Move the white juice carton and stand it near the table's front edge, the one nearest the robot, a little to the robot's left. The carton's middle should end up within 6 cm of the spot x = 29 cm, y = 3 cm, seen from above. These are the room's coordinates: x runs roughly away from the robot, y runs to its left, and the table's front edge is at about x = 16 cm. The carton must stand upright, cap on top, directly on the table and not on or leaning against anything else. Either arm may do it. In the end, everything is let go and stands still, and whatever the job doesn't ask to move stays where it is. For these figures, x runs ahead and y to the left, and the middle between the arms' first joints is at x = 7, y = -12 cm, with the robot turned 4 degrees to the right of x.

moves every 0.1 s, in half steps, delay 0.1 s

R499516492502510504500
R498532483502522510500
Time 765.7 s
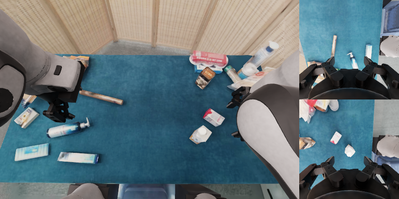C567 R568615279500600496495496400085e560525164 L444609291501600502494502400085e434526171

R496552473504536514500
R495568465506544518500
R493574461508548519500
R490576458510548519500
R488574464513550519500
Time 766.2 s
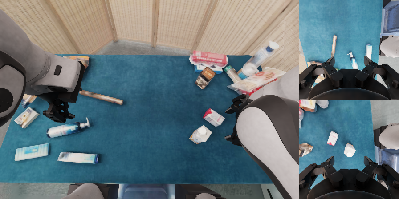C567 R568624276492600498475496403085e560526164 L444609291501600502494502400085e434526171

R485574467514550517500
R485570474514548517500
R485564480514544514500
R489554485511538512500
R490544490510530510500
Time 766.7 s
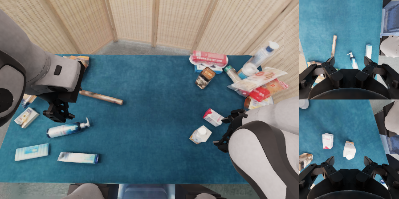C567 R565638273483598509448499415085e554528162 L444609291501600502494502400085e434526171

R494536492508524506500e322522530
R505532494506516499500e312528537
R513532490504514495500e335534537
R513528487503512497500
R506520489503510500500e401538517
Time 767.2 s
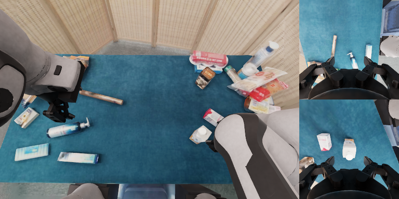C567 R564644274480597514438499422085e534530167 L444609291501600502494502400085e434526171

R501516493504510501500e420538509
R498510493504508501500
R502508491
R506502489e475518490
R505500491e487512487
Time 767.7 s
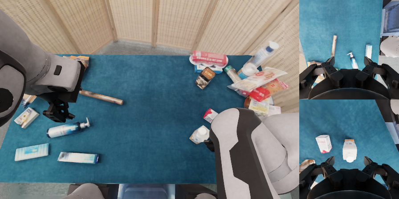C567 R564646274481597517435500424085e523534171 L444609291501600502494502400085e434526171

R502502491e495510488
R500502490
R500502490
R502502491e498506490
R505500494e501502493
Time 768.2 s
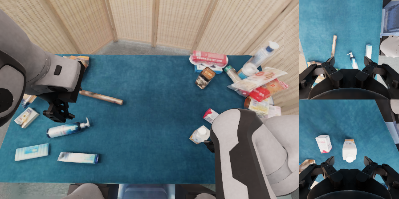C567 R563646274480596518434500424085e521535170 L444609291501600502494502400085e434526171

R504502495e505498497
R502504494e510492500
R501506493
R501508496e515488504
R503506497e517488504
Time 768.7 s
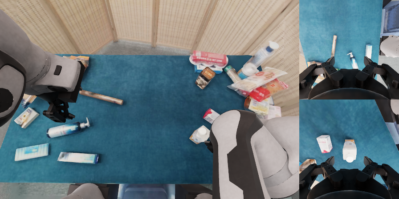C567 R564645273481596518434501425085e519536169 L444609291501600502494502400085e434526171

R501504498
R501504498
hold
Re519486502
Re519486502
Re519486502
Re519486502
Re519486502
R491524505
R485546509
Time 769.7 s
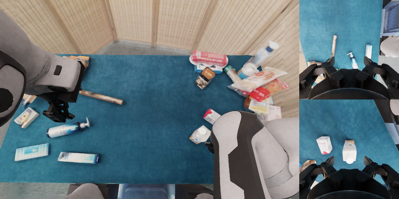C567 R564646272481597518434501425085e520535171 L444609291501600502494502400085e434526171

R480566515e541448573
R481572513e553438587
R484570510
R481560510
R481544513
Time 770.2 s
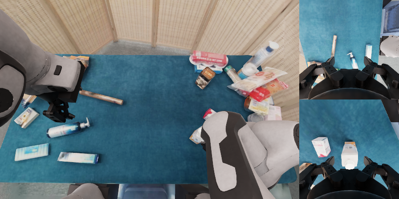C567 R563657273482597517434501425085e525529179 L444609291501600502494502400085e434526171

R480530518
R482520522
R483516527
R483514530
R483514533e511490550
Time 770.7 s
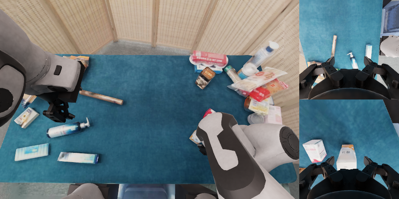C567 R562663272482597516434500425085e531525187 L444609291501600502494502400085e434526171

R482514534e514488553
R481508536
R482502537503502505487
R481496536503502505487
R482494534505500504488
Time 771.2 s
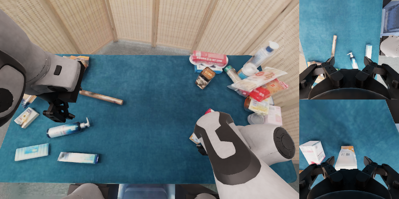C567 R562666272482597515434500425078e532524192 L444609291501600502494502400085e434526171

R483494533505500504500
R483494533
R486494530
R491496521
R497498510
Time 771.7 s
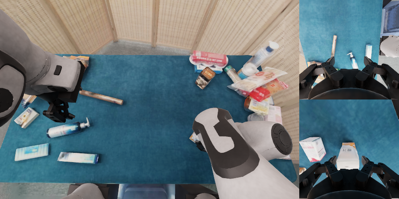C567 R560665276481597517434500425072e533523194 L444609291501600502494502400085e434526171

hold
R501502496
R501502496500500500460
R501500496500500500460
R501500496501500498460
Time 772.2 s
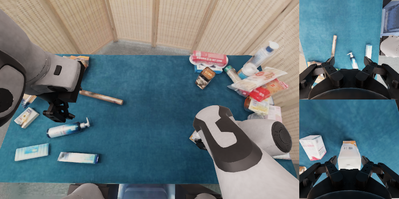C567 R560665276480596517434500425064e533523195 L444609291501600502494502400085e434526171

R501500496500500497460
R501500496498500499460
R501500496498500499460
R501500496498500499460
R501500496
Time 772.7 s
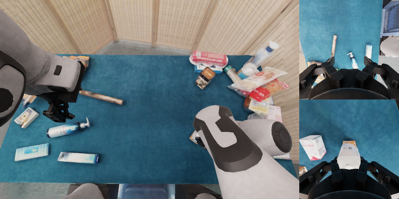C567 R560665276480596517434500425048e532524193 L444609291501600502494502400085e434526171

R501500496
R501500496
R501500496
R501500496
R501500496
R501500496
R501500496
R501500496
R501500496
R501500496
R501500496
R501480496
R501458496
R489428494500494497490
R479396493501488496490
R458392491504484493490
R438402488505482491490
R424418479506480489490
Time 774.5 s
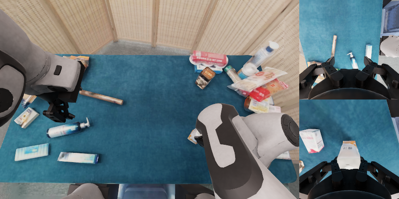C567 R553655277475596514440496420048e527528182 L444609291501600502494502400085e434526171

R445442476503486490490
R446462471502486491490
R444474467501486493490
R430482466501484493490e498554408
R443484471501488493490e494552420
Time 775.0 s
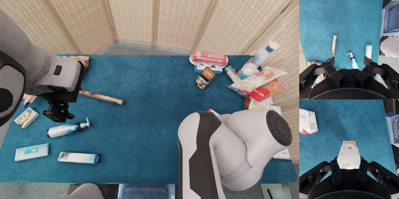C567 R540649274475596513450498413048e524535166 L444609291501600502494502400085e434526171

R436484474502488494490
R428480477504486495490
R416478480504484495490
R429478486504488495490
R425478485505488497490
